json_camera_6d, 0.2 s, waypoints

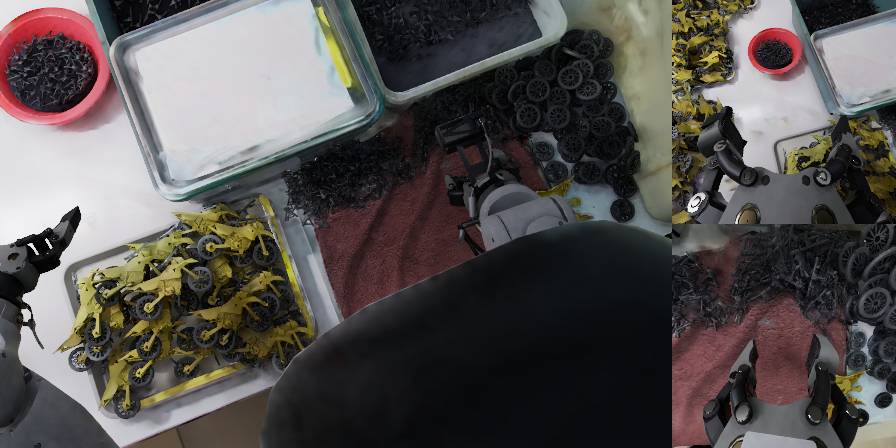R 215 -82 930, -9 -40 91, 93 -35 -7, 70. L -394 -12 743, -10 -73 68, 99 -11 2, 121. Camera 944, 0 -15 -99
{"right": {"position": [0.215, -0.082, 0.930], "rotation": [-0.350, -0.847, -0.401, 0.933, -0.354, -0.066], "gripper": 0.070}, "left": {"position": [-0.394, -0.012, 0.743], "rotation": [-0.056, -0.675, -0.735, 0.994, -0.108, 0.024], "gripper": 0.121}}

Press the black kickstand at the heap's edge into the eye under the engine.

{"right": {"position": [0.190, -0.090, 0.918], "rotation": [-0.272, -0.843, -0.463, 0.959, -0.275, -0.063], "gripper": 0.100}, "left": {"position": [-0.394, -0.012, 0.743], "rotation": [-0.056, -0.675, -0.735, 0.994, -0.108, 0.024], "gripper": 0.121}}
